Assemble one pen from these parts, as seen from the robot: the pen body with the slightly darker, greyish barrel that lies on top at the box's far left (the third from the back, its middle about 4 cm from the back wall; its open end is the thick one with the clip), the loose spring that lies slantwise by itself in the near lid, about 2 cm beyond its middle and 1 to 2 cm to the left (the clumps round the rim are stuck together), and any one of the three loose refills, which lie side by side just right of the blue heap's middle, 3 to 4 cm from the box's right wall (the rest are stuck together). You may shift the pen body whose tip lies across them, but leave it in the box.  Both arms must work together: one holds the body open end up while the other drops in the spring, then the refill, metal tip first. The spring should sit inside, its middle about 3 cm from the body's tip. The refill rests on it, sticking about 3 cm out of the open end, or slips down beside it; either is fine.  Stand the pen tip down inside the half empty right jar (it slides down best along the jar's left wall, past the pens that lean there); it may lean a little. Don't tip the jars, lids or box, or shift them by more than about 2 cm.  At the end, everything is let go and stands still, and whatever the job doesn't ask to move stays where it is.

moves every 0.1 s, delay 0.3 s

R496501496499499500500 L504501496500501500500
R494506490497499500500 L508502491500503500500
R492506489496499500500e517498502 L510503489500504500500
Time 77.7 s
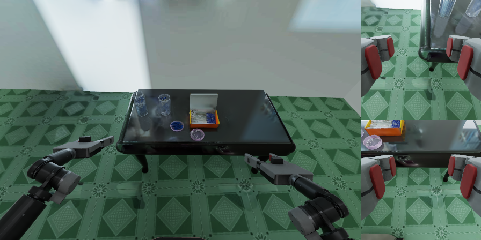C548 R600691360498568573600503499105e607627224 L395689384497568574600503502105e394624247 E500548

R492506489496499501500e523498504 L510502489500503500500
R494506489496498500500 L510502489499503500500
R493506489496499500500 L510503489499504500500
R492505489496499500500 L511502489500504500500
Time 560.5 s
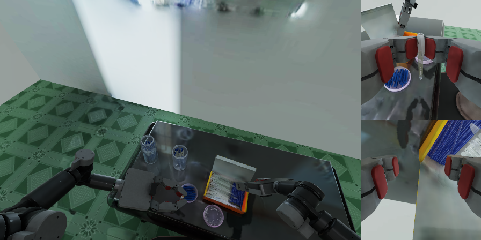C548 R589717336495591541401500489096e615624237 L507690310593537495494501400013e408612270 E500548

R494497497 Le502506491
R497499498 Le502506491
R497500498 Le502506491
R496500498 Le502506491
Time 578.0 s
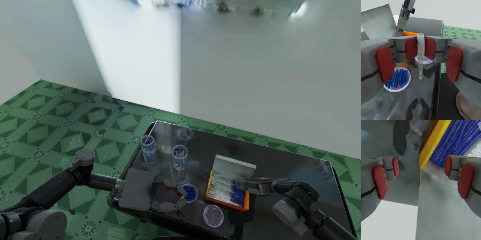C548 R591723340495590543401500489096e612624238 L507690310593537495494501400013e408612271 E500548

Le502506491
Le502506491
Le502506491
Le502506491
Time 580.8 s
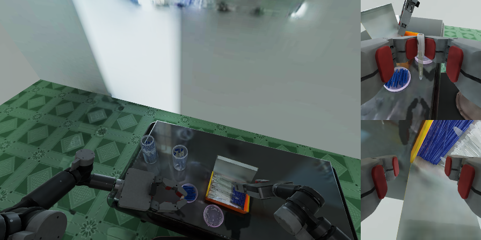C548 R587715334495590543401500489096e610625233 L507690310593537495494501400013e408612270 E500548

R498501499 Le502506491
R498501499 Le502506491
R498501499 Le502506491
R498501499 Le502506491
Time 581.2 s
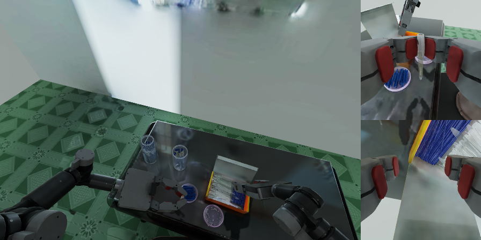C548 R586715334495590543401500489096e610625232 L507690310593537495494501400013e408612270 E500548

R498500499 Le503506491
R498501498 Le503506491
R498501499 Le502506491
Le502506491
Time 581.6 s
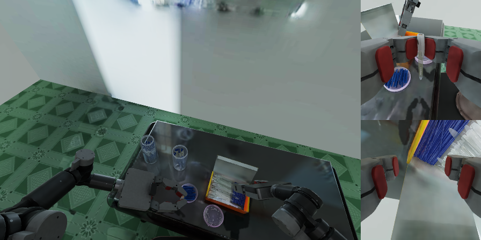C548 R585715333495590543401500489096e609626232 L507690310593537495494501400013e408612270 E500548

R499501500 Le502506491
Le502506491
Le502506491
Le502506491
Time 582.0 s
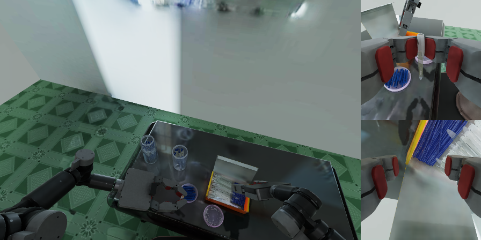C548 R584716333495590543401500489096e609626232 L507690310593537495494501400013e408612270 E500548

Le503506491
R503501498496504500500 Le503506491
R507502496493509500500 Le502506491
R507500498493510500500 Le502506491
R506501498494508500500 Le502506491
R503501499496505500500 Le502506491
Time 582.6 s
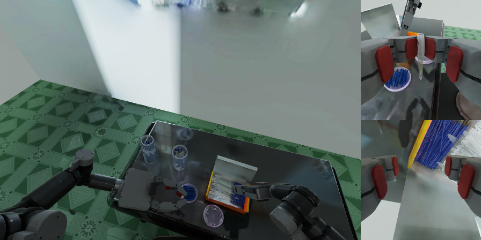C548 R586716332498592538400500495096e607626235 L507690310593537495494501400013e408612270 E500548

R503500498496505500500 Le502506491
R505500498495507500500 Le503506491
R505501499496506500500 Le503506491
R502501500498503500500 Le502506491
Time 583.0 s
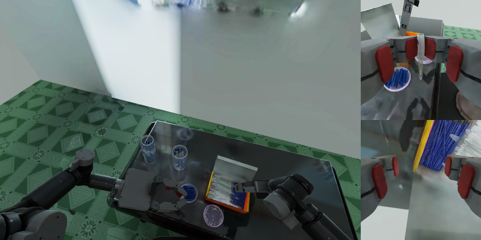C548 R588717330502595531400500505096e603625241 L507690310593537495494501400013e408612270 E500548

R500502500 Le502506491
R500504500 Le502506491
R500504500 Le502506491
R500504499 Le502506491
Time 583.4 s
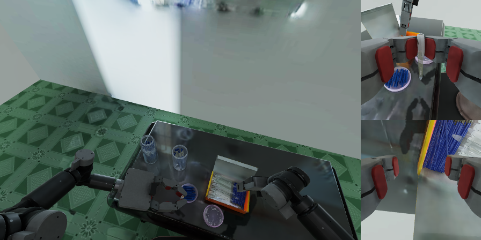C548 R590717330503596527401500511096e602624244 L507690310593537495494501400013e408612270 E500548

R500504499 Le502506491
R500504500 Le503506491
R500502500 Le503506491
R500502500 Le502506491
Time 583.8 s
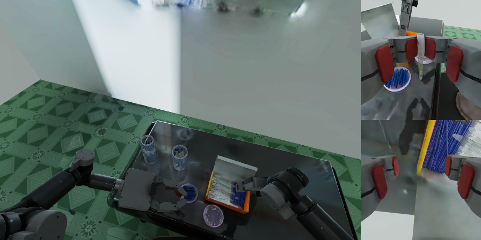C548 R589719330503596527401500511096e602624244 L507690310593537495494501400013e408612270 E500548

R500503500 Le502506491
R500503500 Le502506491
R500502500 Le502506491
R500502500 Le502506491
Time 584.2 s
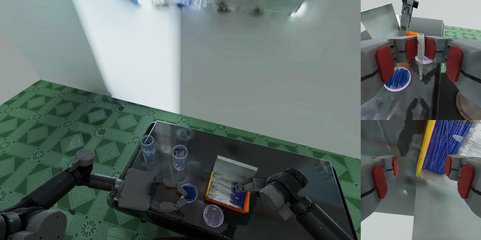C548 R589720330503596527401500511096e602624244 L507690310593537495494501400013e408612270 E500548

R500503500 Le502506491
R500503500 Le502506491
R500502500 Le503506491
R501502499 Le503506491
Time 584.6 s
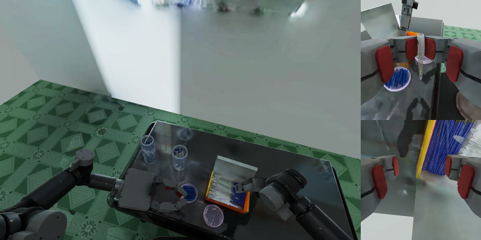C548 R589721330503596527401500511096e602624244 L507690310593537495494501400013e408612270 E500548

R500503499 Le502506491
R500503500 Le502506491
Le502506491
Le502506491
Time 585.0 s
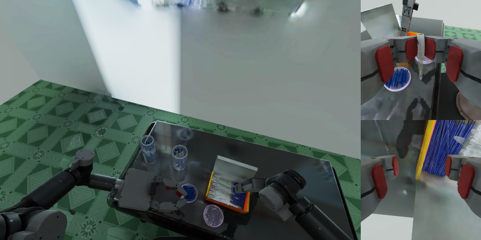C548 R589722330503596527401500511096e602624244 L507690310593537495494501400013e408612270 E500548

Le502506491
Le503506491
Le503506491
Le502506491
Le502506491
Le502506491
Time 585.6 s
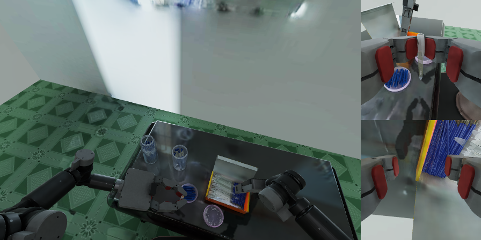C548 R589723329503596527401500511096e602624244 L507690310593537495494501400013e408612270 E500548

R500501500 Le503506491
R501502500 Le503506491
Le503506491
Le503506491
Le502506491
Le504506491
Le503506491
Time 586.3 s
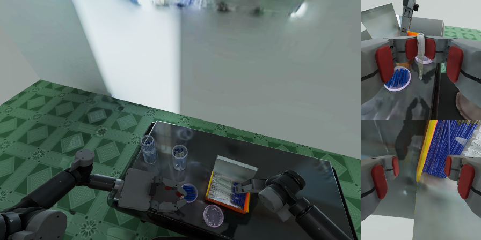C548 R589723329503596527401500511096e602624244 L507690310593537495494501400013e408612270 E500548

Le504506491
Le503506491
Le503506491
Le502506491
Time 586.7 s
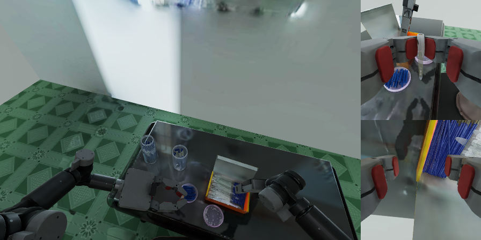C548 R589723329503596527401500511096e602624244 L507690310593537495494500400013e408612270 E500548

R500501500 Le502506491
R500502500 Le502506491
Le502506491
Le502506491
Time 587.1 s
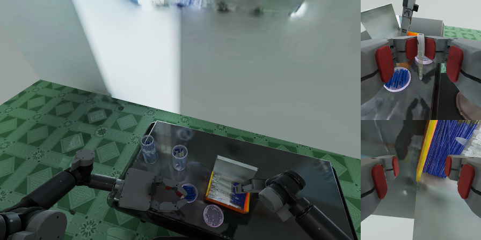C548 R589723329503596527401500511096e602624244 L507690310593537495494501400013e408612270 E500548

Le502506491
Le502506491
Le502506491
Le502506491
R501500499 Le503506491
R501500499 Le503506491
R501500500 Le502506491
R502500500 Le502506491
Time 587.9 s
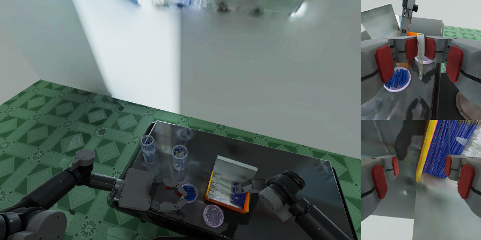C548 R589723330503596527401500511096e602624244 L507690310593537495494501400013e408612270 E500548

R503500499 Le502506491
R502500499 Le502506491
R502500499 Le502506491
R502501499 Le502506491
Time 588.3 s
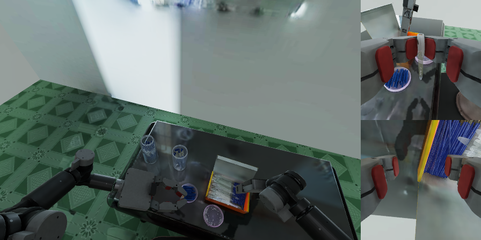C548 R590723329503596527401500511096e602625243 L507690310593537495494501400013e408612270 E500548

Le502506491
R502500500 Le502506491
R502500499 Le502506491
R502500499 Le502506491
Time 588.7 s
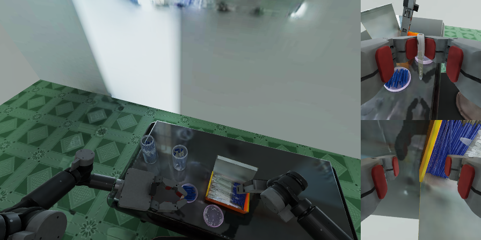C548 R591723329503596527401500511096e603625243 L507690310593537495494501400013e408612270 E500548

Le503506491
Le503506491
Le502506491
Le502506491
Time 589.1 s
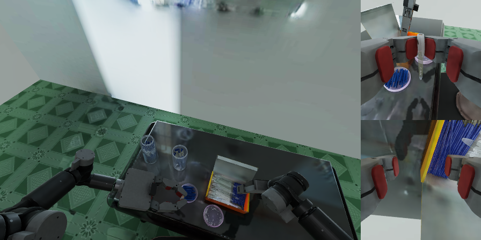C548 R592723329503596527401500511096e603625243 L507690310593537495494501400013e408612270 E500548

Le502506491
Le502506491
R500497500 Le503506491
R501493500 Le503506491
R501495505503498500500 Le502506491
R501498510505495500500 Le502506491
R501500507504495500500 Le502506491
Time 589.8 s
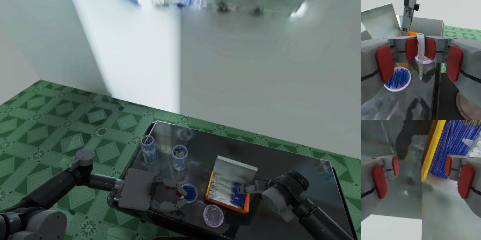C548 R592722329503596527401500511096e604625242 L507690310593537495494501400013e408612270 E500548

R501500506503496500500 Le502506491
R501500507504495500500 Le502506491
R501499507504495500500 Le503506491
R501500504502497500500 Le503506491
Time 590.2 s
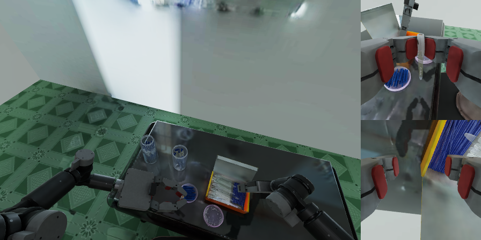C548 R592721332501595533400500505096e606625240 L507690310593537495494501400013e408612270 E500548

R500501504502498500500 Le502506491
R500501505 Le502506491
R500501505501499500500 Le502506491
R500501505502499500500 Le502506491
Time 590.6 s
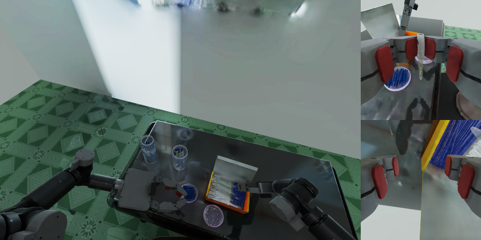C548 R593721334499593537400500499096e609625238 L507690310593537495494500400013e408612270 E500548

R500500504 Le503506491
R500501503501499500500 Le503506491
R500501503 Le502506491
R500500503 Le502506491
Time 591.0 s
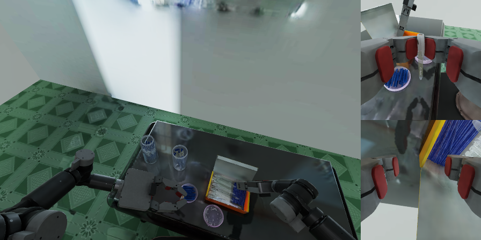C548 R592721336498592539400499497096e609625238 L507690310593537495494501400013e408612270 E500548

R500500503 Le502506491
R500500503 Le502506491
R499500502 Le502506491
R499500502 Le503506491
